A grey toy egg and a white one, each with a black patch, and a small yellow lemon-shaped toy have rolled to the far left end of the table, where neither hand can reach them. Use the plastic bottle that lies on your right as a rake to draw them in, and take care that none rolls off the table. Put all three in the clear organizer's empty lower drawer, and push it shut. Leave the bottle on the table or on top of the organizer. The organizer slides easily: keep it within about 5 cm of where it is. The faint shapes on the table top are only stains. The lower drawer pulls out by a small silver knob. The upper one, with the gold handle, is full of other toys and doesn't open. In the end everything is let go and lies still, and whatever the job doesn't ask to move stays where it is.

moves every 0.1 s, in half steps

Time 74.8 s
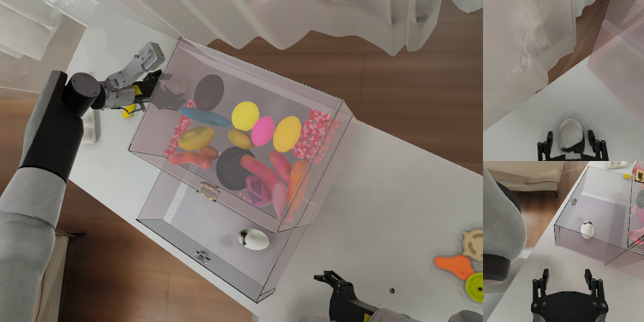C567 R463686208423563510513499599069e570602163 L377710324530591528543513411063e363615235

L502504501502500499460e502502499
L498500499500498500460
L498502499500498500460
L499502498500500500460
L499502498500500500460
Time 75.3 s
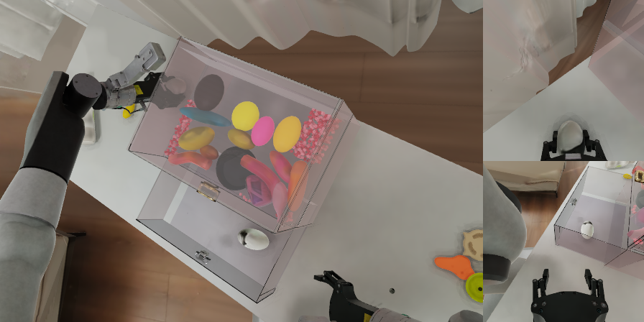C567 R463686208423563510513499599069e570602163 L377710324530591529543514411049e361615233

L496468493
L495436487
L475426459500506500490
L465432429498510501490
L450438412497508503490
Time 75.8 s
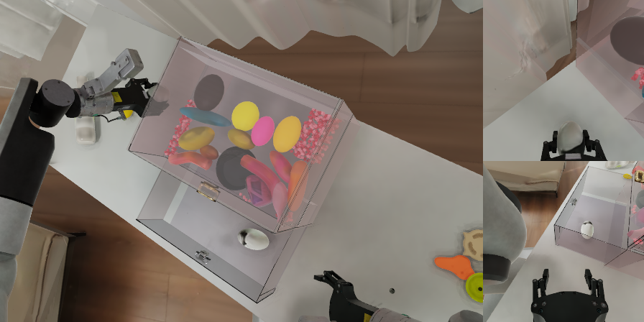C567 R463686208423563510513499599069e570602163 L374697316531591527541513410049e346613224

L454436411499510502490
L454436411498510501490
L454436411498508501490
L452438411499508502490
L452438409497510503490
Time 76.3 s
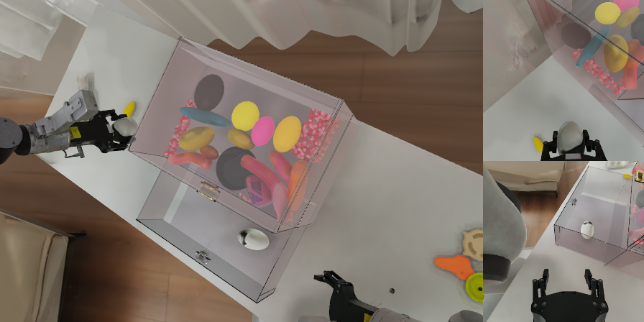C567 R463686208423563510513499599069e570602163 L364680294533591523534512407049e326600204

L462436411497510503490
L471436412499510502490
L494438415499512502490
L511438416497512505490
L537436418497514503490
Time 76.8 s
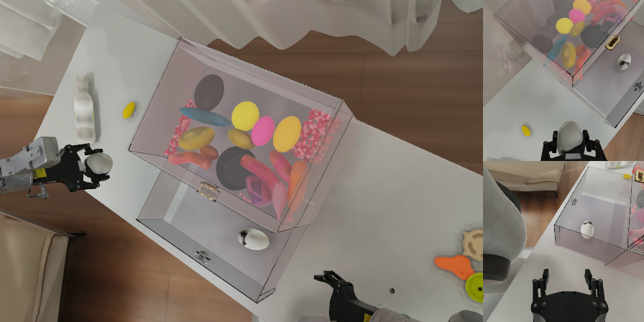C567 R463686208423563510513500599069e570602163 L362662270535592517523510403049e318575188

L548436421497514503490
L552436422499514502490
L552434422499514502490
L540448438499510502490
L530462455499508502490
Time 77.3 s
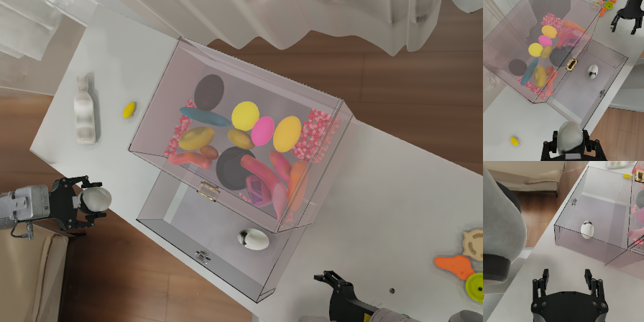C567 R463686208423563510513500599069e570602163 L374648252535593512512508401049e319559179

L515480478
L507492494
hold
hold
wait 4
L500508500e499506502
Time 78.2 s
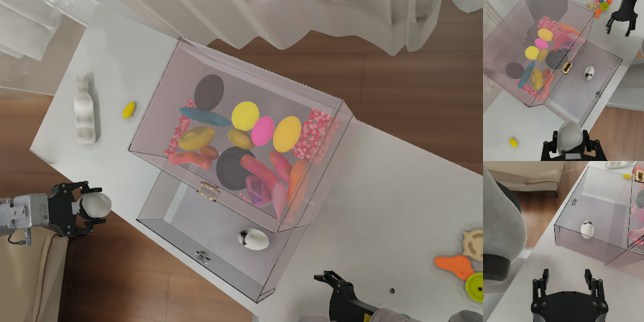C567 R463686208423563510513500599069e570602163 L375646251535593511511508401049e319558178

L503530505499502498490e493526514
L511564510497504497490e490556532
L525594510495506497490e489584546
L542618502491508498490e494604557
L561634495491514496490e506618563
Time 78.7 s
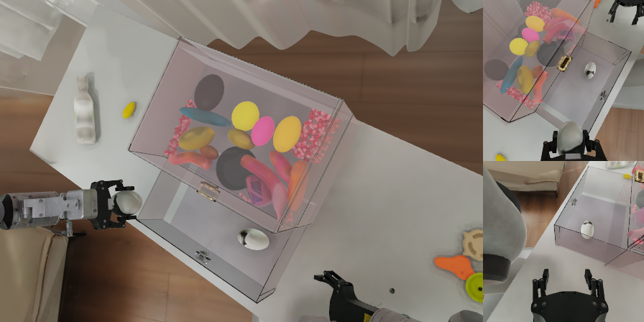C567 R463686208423563510513500599069e570602163 L380667252535593506505504400049e318576187

L579642488493518498490e519624565
L593646470492522500490e533626562
L605636458492526500490e544618559
L606618456496526499490e552604550
L597594460498522501490e552586540
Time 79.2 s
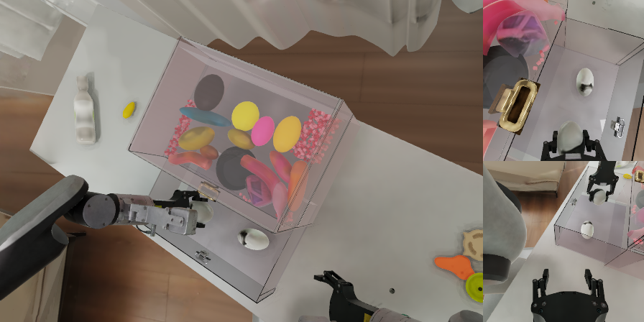C567 R463686208423563510513500599069e570602163 L403700245534594495484500401049e326603202

L578568465498518501490e545564530
L550540477500512500490e529538517
L518516491e512514505
L503506497
L498504499
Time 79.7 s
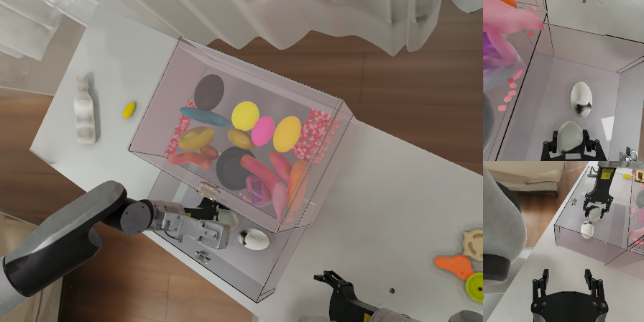C567 R463686208423563510513500599069e570602163 L412707242534594492477500403049e332611205

hold
hold
L498502499500500500521
L498502501500500500521
L498500501500500500519
L500500500500500500505
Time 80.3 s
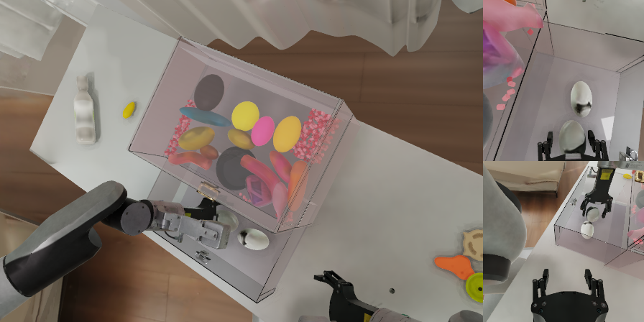C567 R463686208423563510513500599069e570602163 L411707242533594492477500403068e332610205

hold
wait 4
L500466500
L498430501
L470416520502494499500
L444420531502488499500
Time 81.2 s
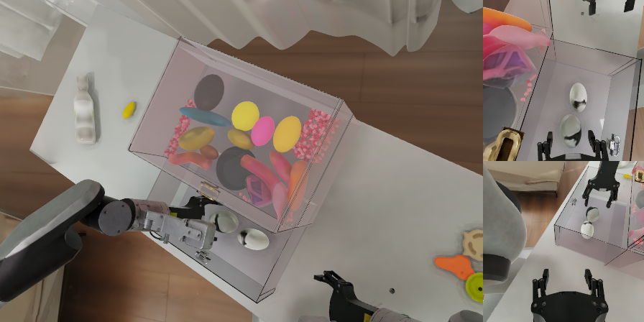C567 R463686208423563510513500599069e570602163 L408694243534594493480500402069e328604203

L420428541502484499477
L413432545504482499477
L405434547504480501485
L406434545502482501500
L425448538502486501500
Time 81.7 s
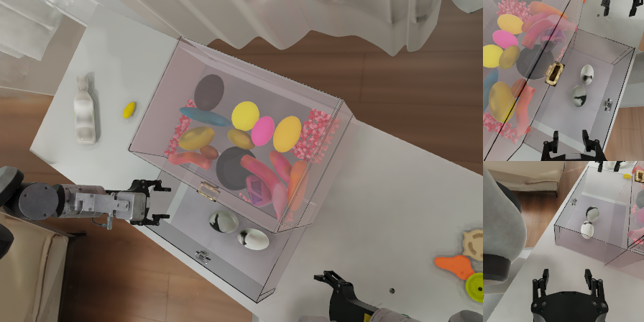C567 R463686208423563510513500599069e570602163 L390679252536593499493501400047e320588196

L444460531502488501500
L471480514500494500500
L487492507
hold
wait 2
L496500507500498500500e500502500
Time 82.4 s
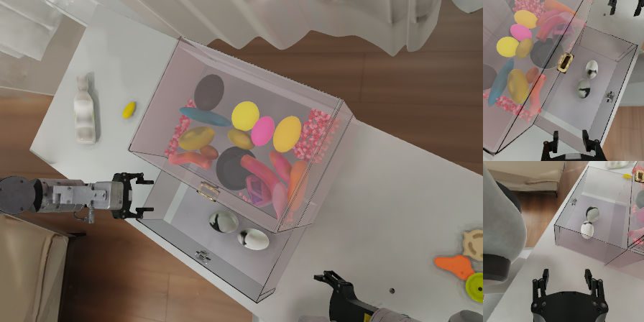C567 R463686208423563510513500599069e570602163 L383674256536593501498502400047e319585194

L489504530502492499500e502508506
L482512556506484498500e505518513
L470516584510476497500e509526518
L459518604509468496500e512536524
L449522614509462496500e516542529
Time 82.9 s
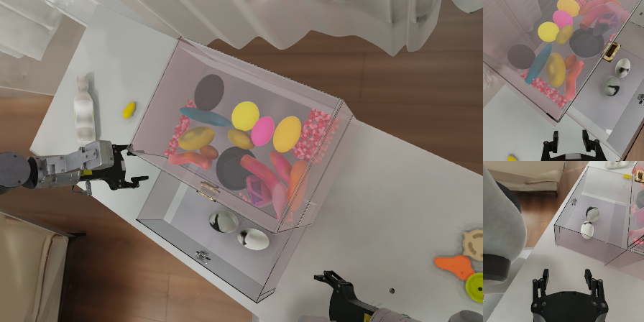C567 R463686208423563510513500599069e570602163 L375677275537592515518508402047e321590198

L440526621509460496500e521546532
L434530620509456494500e526548535
L429534616508452492500e528550536
L423540601506452492500e532548535
L423546586502452493500e536548534
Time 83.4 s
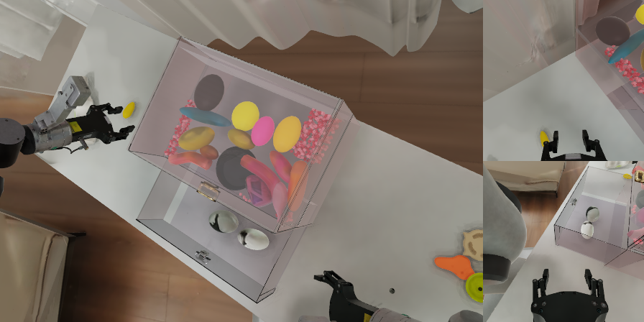C567 R463686208423563510513500599069e570602163 L356686303531588535556512418047e328602206

L427552569500454492500e538544534
L434556550498456492500e537540532
L440556532496460493500e536536526
L451554519496466493500e533530523
L461548510497472495500e527524518
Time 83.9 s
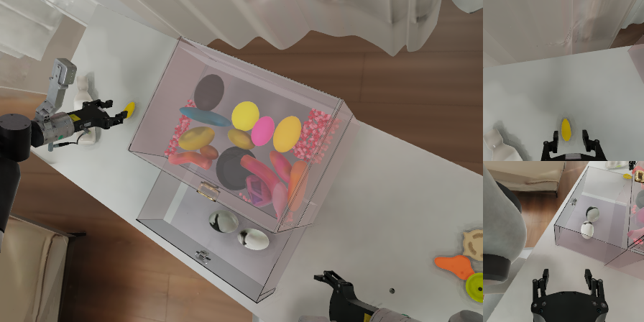C567 R463686208423563510513500599069e570602163 L340699313523588542582506443047e336611213

L474536505497480497500e520518513
L488522501498488499500e513510509
L496510501e505504505
hold
hold
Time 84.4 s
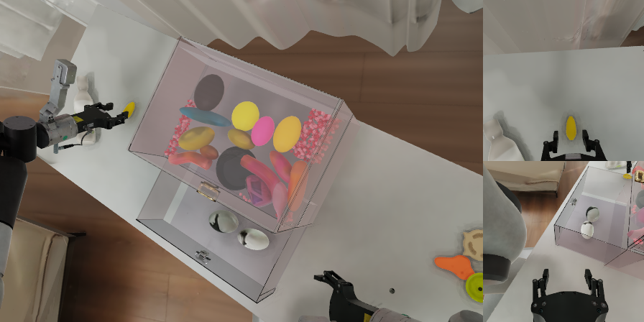C567 R463686208423563510513500599069e570602163 L338703313521588543586505449047e339613215

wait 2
L502512501500502500500
L507522502500506500500
L511518501498506499500
L508518506
L507522513
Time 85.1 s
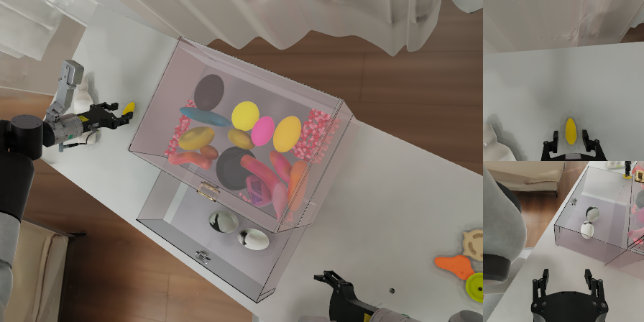C567 R463686208423563510513500599069e570602163 L339708314522588542584504446047e342614219

L512526513
L511522512
L506510507500500500460
L502502501500500500460
L500500500500500500466
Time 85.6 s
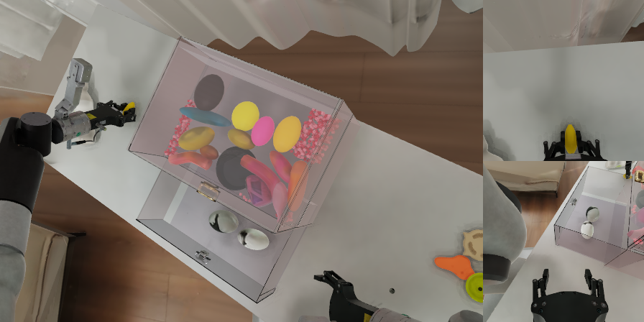C567 R463686208423563510513500599069e570602163 L340711316522588541584504446021e347615223

L500500500500500500480
L499500498500500500480
L500500500500500500480
L501470496500502500490
L504440493
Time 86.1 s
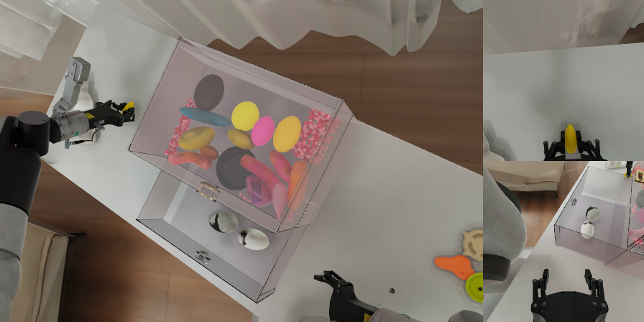C567 R463686208423563510513500599069e570602163 L341707316523588541584504446021e344614220

L518428466501516502490
L536434439499530502490
L544440422497534503490
L545442420497534505490
L547442420497536505490
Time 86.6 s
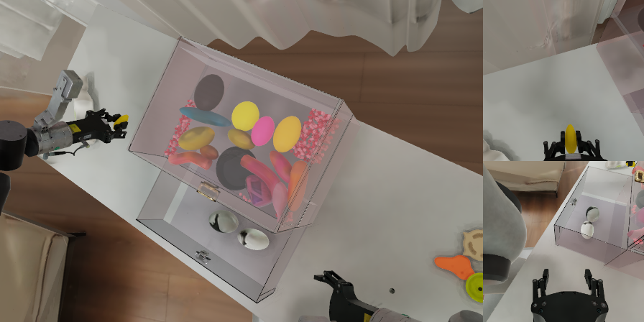C567 R463686208423563510513500599069e570602163 L351691301530589534568505426021e328604205

L549440419497536503490
L547440420497534503490
L548442421497534505490
L548442421497536505490
L550440421497536503490
